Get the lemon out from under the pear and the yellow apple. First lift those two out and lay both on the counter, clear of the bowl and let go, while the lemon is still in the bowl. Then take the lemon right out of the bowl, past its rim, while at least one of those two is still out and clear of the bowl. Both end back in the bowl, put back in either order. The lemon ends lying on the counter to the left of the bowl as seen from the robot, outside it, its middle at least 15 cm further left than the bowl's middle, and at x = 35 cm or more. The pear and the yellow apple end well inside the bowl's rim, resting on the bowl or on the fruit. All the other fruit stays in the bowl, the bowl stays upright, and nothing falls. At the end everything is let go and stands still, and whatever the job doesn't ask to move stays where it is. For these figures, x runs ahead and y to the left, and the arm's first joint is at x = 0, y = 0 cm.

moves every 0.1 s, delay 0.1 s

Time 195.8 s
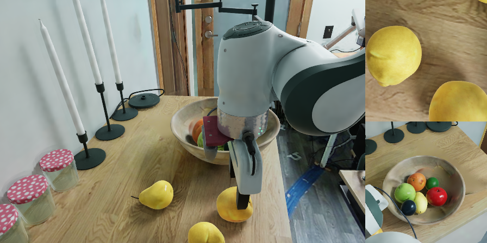C530 R516607350500600505499495600078e626495340

R499510502
R500514502
R499517502
R499514502
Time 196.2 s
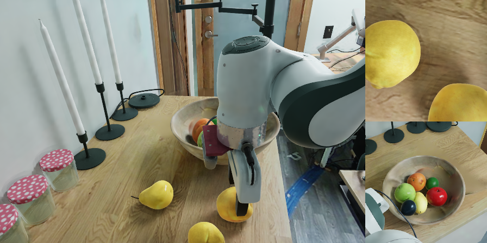C530 R516612350500600505498495600078e623496340

R499511502
R499509502
R499505501
R500505501
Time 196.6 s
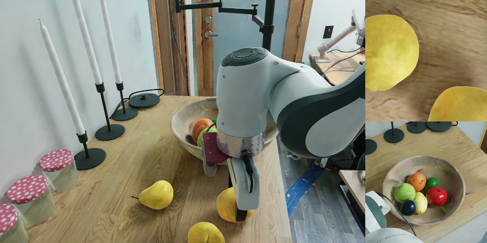C530 R516615351500600505498495600078e621496341

R500507501
R500509501
R499509502
R499504502500500500495
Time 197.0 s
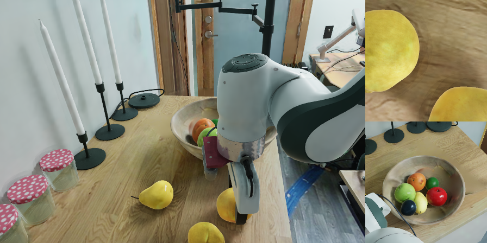C530 R516618351500600505498495600078e620496341

R499502502500500500495
R499500501500500500490
R499501501500500500490
R499500501500500500490
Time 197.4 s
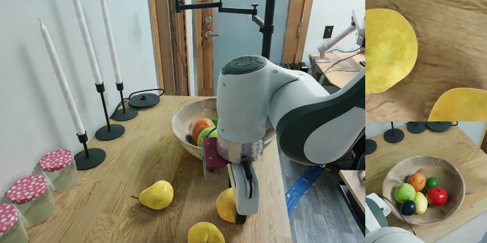C530 R516618351500600505499495600074e620496341

R499500501500500500490
R499500500500500500495
R500501500500500500495
R500500500500500500495
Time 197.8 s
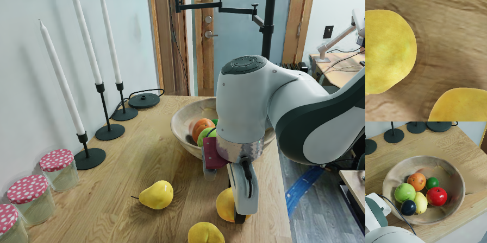C530 R516618351500600505499495600073e620496341

R500500500500500500505
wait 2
R500492499
R500483499
R502467500
R504459502500501500500
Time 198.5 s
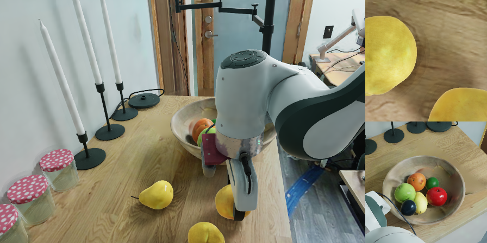C530 R516612351499600505499495600073e623496341

R509454512499504500500
R513454523499506500500
R516461532499505500500
R516469531499504500500
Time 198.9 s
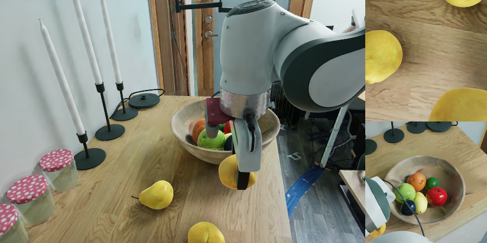C530 R520594360499600505505495600073e632494340

R515481528498504499500
R514484528499504499500
R514487527499504500500
R514488527499503500500
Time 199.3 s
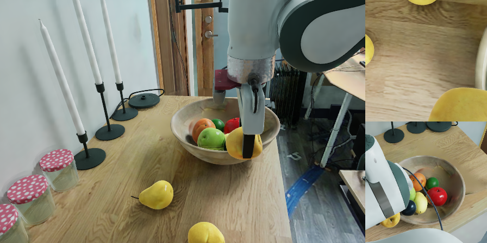C530 R526586373500600503512497599073e638494341

R515491529499503500500
R514493530499503500500
R514495529500503500500
R515496529500503500500
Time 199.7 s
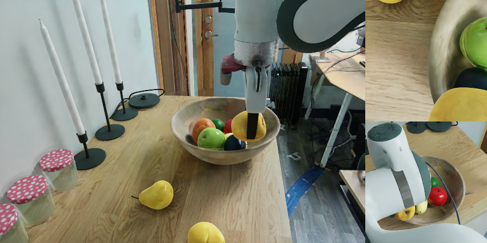C530 R530584385500600502516498599073e639494341

R515498530500504500500
R515500530499504500500
R515504530499503500500
R513507529499503500500
